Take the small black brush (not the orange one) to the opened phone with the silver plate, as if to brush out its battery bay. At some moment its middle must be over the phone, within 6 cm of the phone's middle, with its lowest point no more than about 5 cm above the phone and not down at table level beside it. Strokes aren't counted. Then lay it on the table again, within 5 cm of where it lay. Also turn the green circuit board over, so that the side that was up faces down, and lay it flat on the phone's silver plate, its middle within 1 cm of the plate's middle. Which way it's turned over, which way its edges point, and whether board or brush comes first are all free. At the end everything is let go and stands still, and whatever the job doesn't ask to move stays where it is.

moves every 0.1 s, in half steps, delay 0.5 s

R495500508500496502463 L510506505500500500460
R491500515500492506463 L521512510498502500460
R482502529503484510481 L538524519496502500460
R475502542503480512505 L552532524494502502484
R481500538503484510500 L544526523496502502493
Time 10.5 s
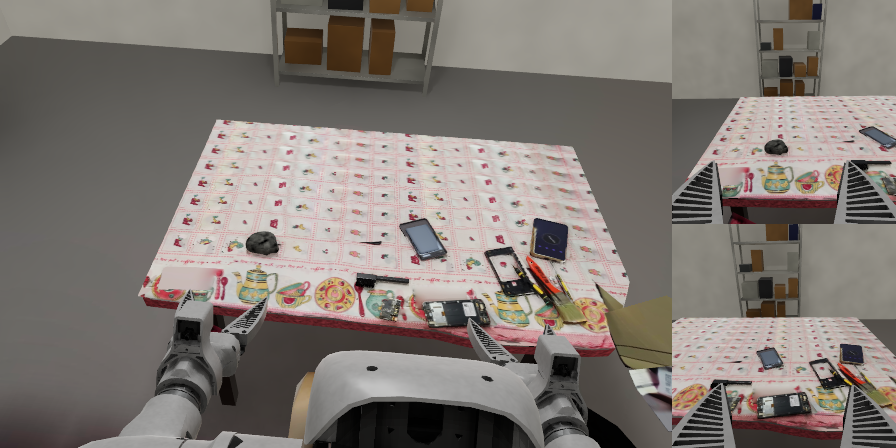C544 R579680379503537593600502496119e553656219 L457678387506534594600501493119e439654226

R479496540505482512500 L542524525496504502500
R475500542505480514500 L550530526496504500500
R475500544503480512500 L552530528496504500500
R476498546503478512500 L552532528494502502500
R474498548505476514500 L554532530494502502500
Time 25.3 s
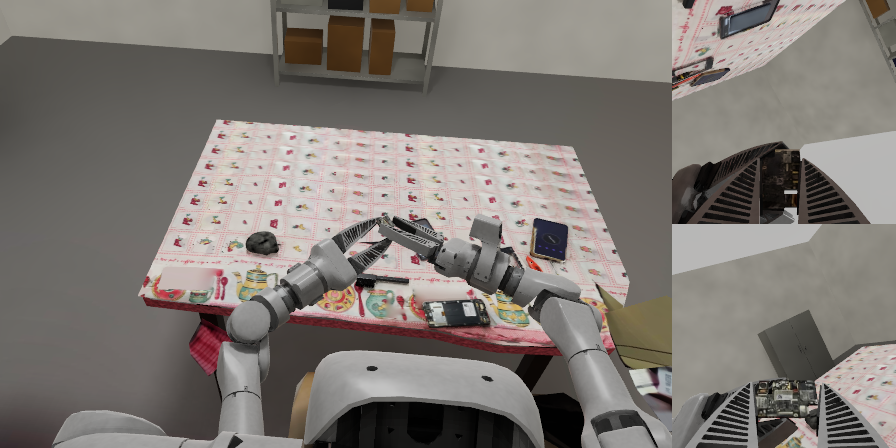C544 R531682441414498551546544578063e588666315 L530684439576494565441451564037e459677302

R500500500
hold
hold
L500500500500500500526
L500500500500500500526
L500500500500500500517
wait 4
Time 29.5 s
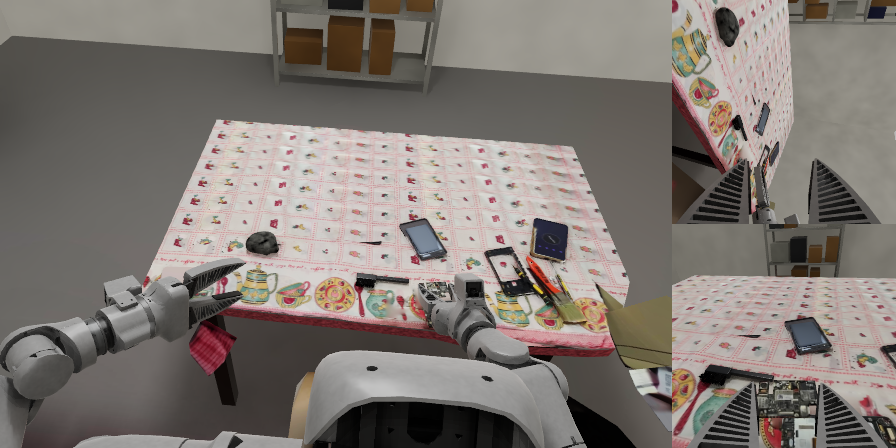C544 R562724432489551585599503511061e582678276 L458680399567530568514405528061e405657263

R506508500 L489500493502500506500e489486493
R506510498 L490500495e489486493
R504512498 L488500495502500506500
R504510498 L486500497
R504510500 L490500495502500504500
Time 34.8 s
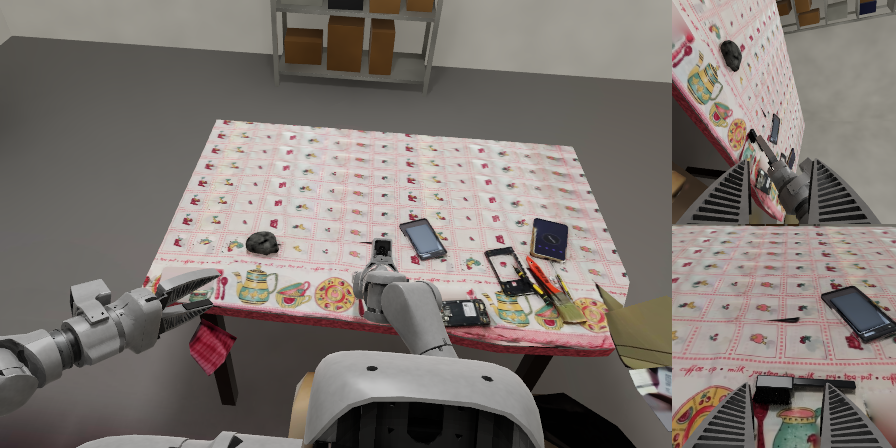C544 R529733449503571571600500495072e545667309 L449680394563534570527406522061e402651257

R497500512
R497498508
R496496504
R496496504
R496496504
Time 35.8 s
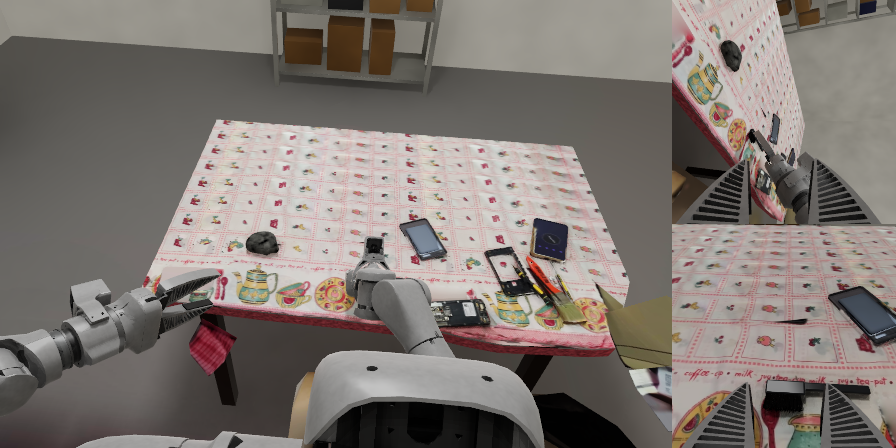C544 R526734451504571571600499495072e545665312 L449680394563534570527406522061e402651257

R498512506500504500490
R499522510500504500490
R501522510
R503510508
R502508504500502498500
R500510504
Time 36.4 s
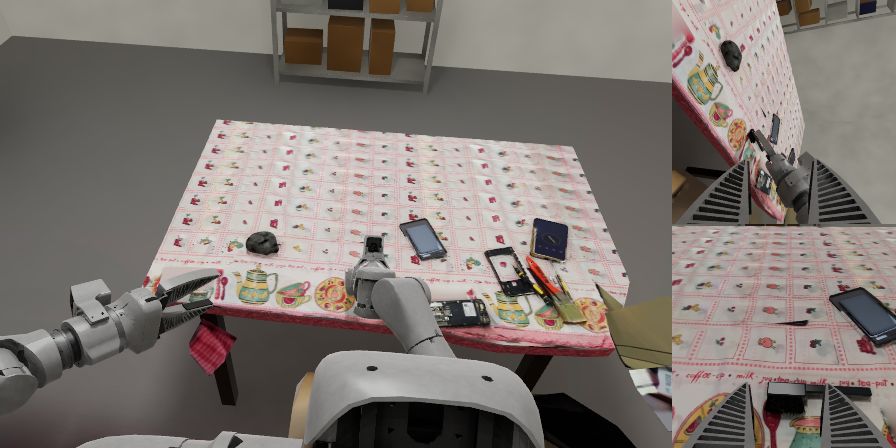C544 R526735451504570571600500494067e545665313 L449680394563534570527406522061e402651257

R502512504e515502507
R504510504e519504507
R514510505
R508512503
R502510500
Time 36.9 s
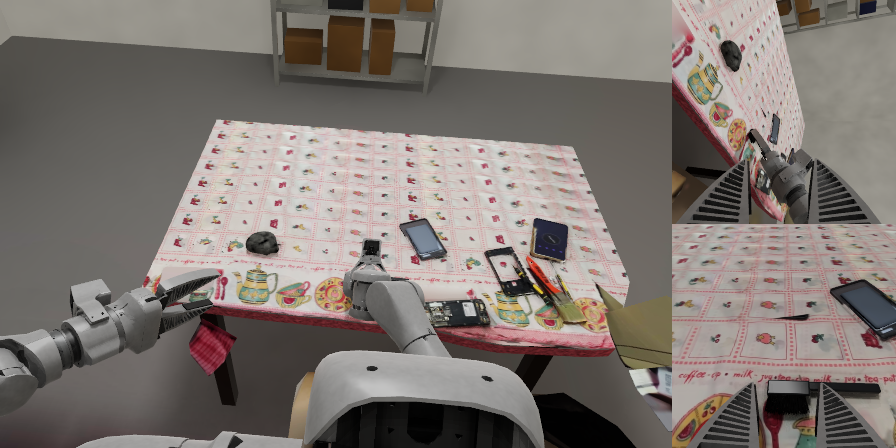C544 R525739452505571570600500492061e544663314 L449680394563534570527406522061e402651257

R500504500
hold
hold
hold
hold
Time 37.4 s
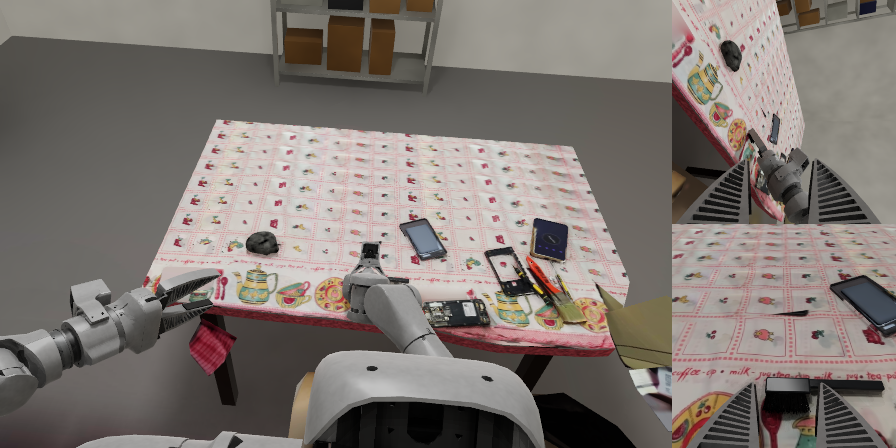C544 R526741453506571570600500491061e545663316 L449680394563534570527406522061e402651257

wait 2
R502502500500500500475
R502500500500500500475
R502500500500500500490
R502500500500500500494
R500500500500500500494
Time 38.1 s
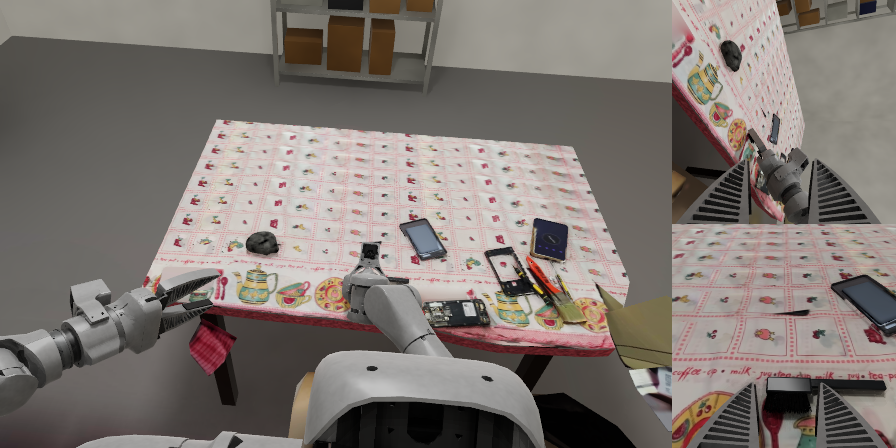C544 R525741453506571570600500492061e545663316 L449680394563534570527406522061e402651257

R500502500500500500494
R500500500500500500504
hold
R500496500
R500490500
R500474498
R504462496
R500476494
R500498494
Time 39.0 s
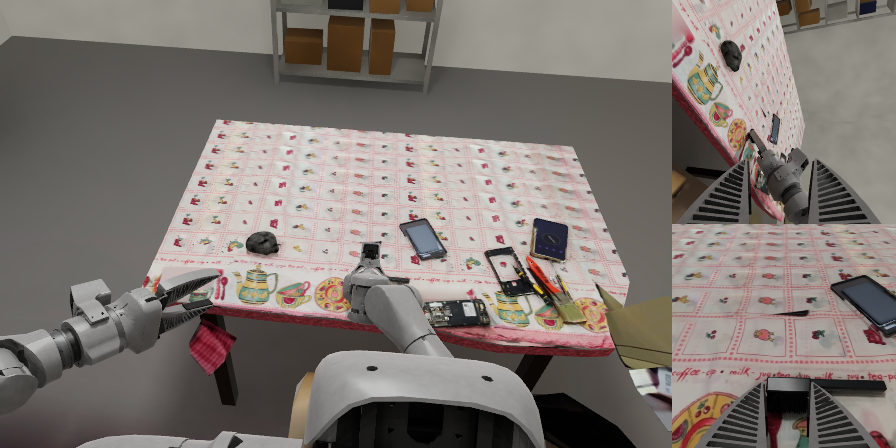C544 R525741453506570571600500492043e546663316 L449680394563534570527406522061e402651257

R501508492e510502501
R500506494
hold
R500496504
hold
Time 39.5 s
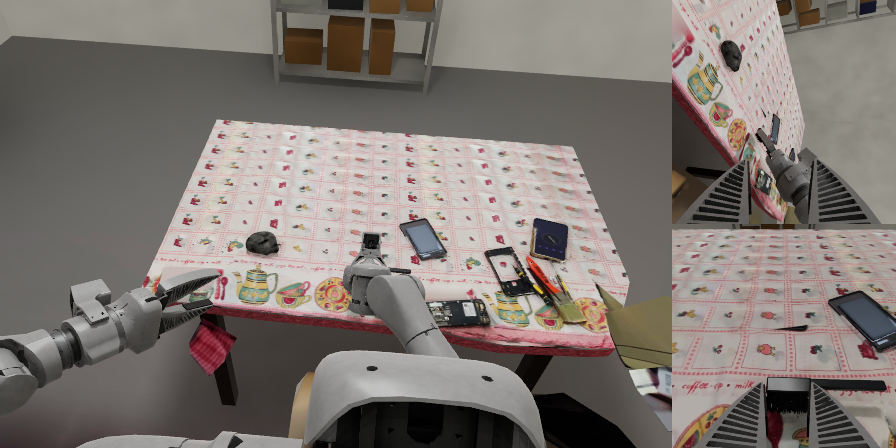C544 R525734454506570571600500492043e546663315 L449680394563534570527406522061e402651257

hold
hold
hold
hold
R517500491
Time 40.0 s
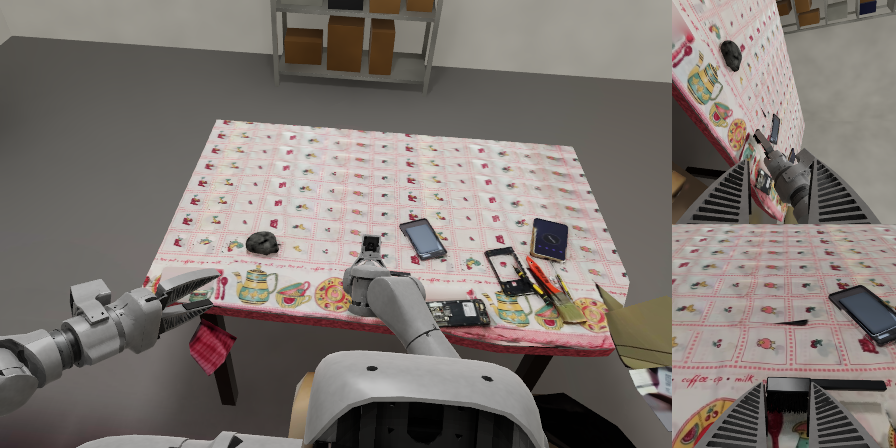C544 R525735453506571571600500492043e547664315 L449680394563534570527406522061e402651257

R533500481
R551508464
R563512455
R567512453
R567512453
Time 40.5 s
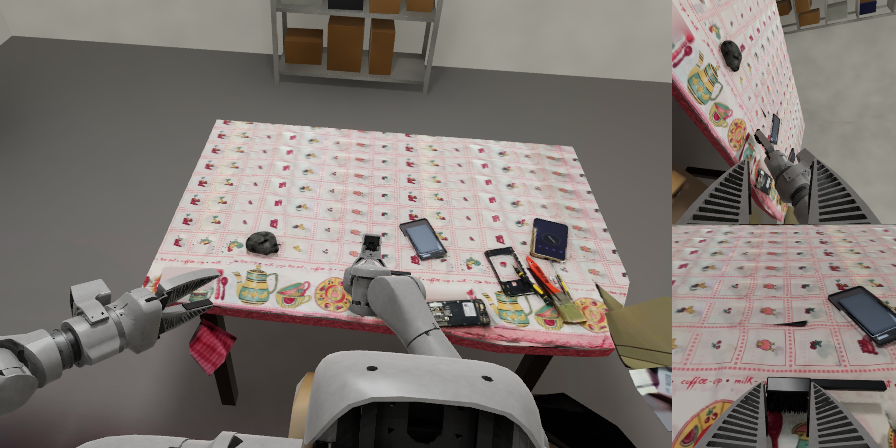C544 R526734453506570571600500492043e548664315 L449680394563534570527406522061e402651257

R567512453
R567512453
R540514467
R539512465e516512469
R549508460e523514462
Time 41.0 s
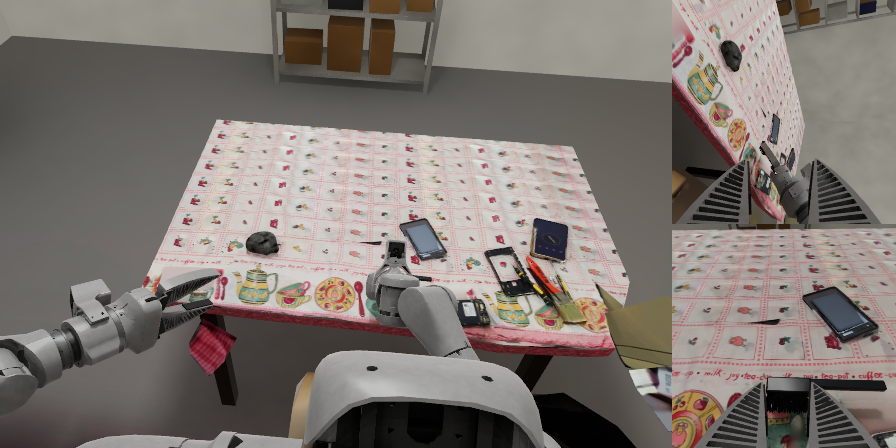C544 R539733447506570572600500491043e556670308 L449680394563534570527406522061e402651257

R567510453
R540512467
R540516467
R549516462
R563518457
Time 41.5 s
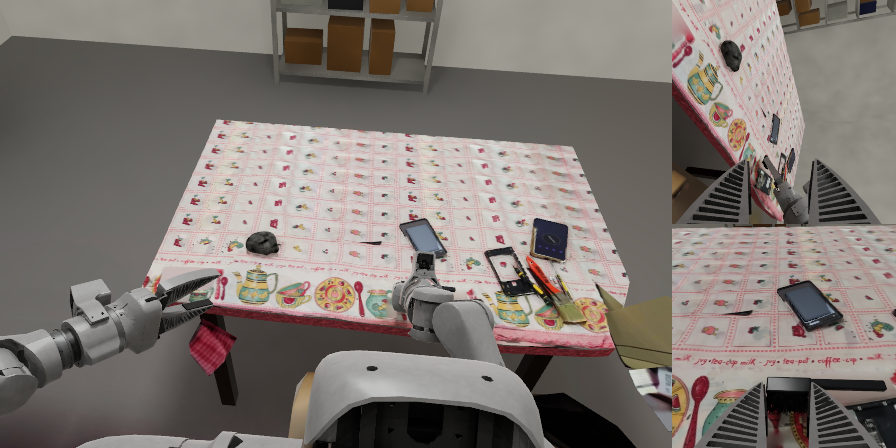C544 R552733439506570571600501491043e564675300 L449680394563534570527406522061e402651257

R561522465
R568524475
R535514487
R500502496
R456494507
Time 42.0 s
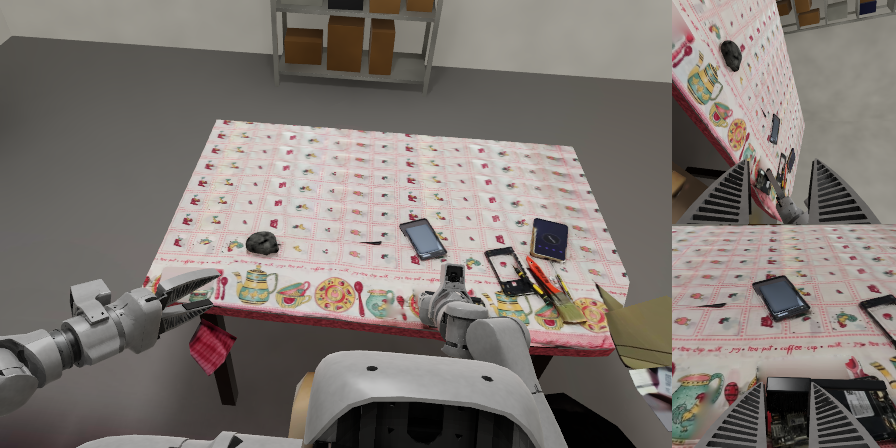C544 R565733432506570572600500491043e571677293 L449680394563534570527406522061e402651257

R433490513
R437490515
R444494522
R440498531
R435496535
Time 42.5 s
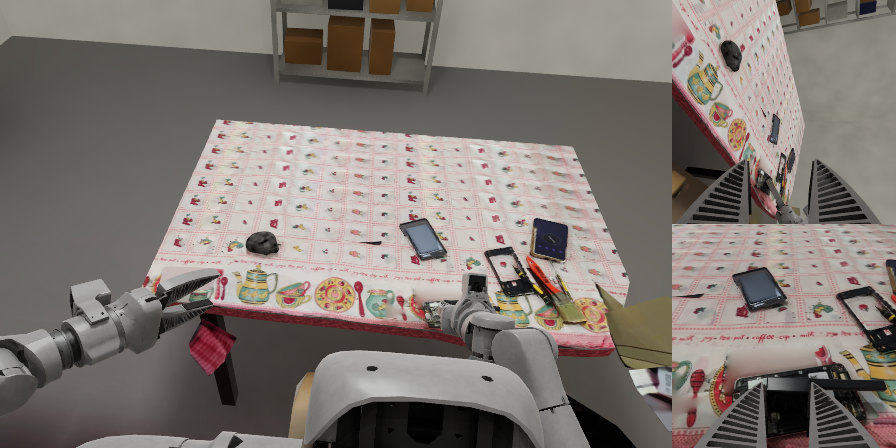C544 R573735429507570571600500491043e576677290 L449680394563534570527406522061e402651257

R437492541
R435494541
R435494541
R460494527
R460492527
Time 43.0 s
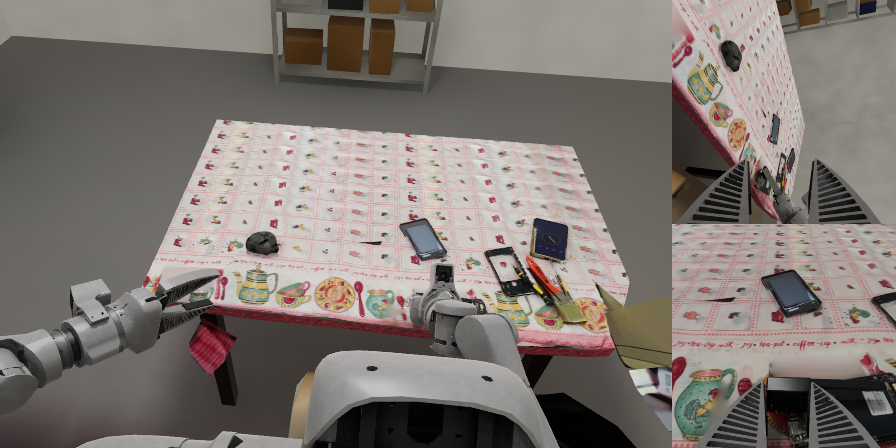C544 R558735434506571570600500492043e567676296 L449680394563534570527406522061e402651257

R448496532
R435494539
R460492527
R468500523
R469512520
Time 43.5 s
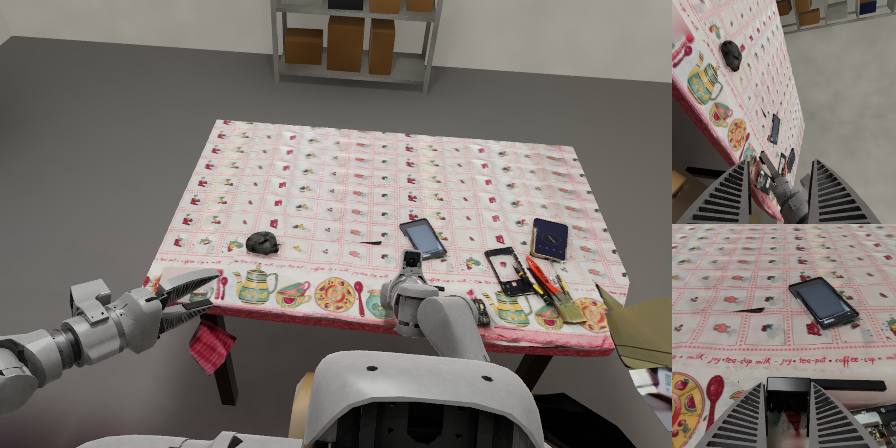C544 R544734442506571570600500492043e558673304 L449680394563534570527406522061e402651257

R466512521
R469508518
R473506516
R483502511
R489504509
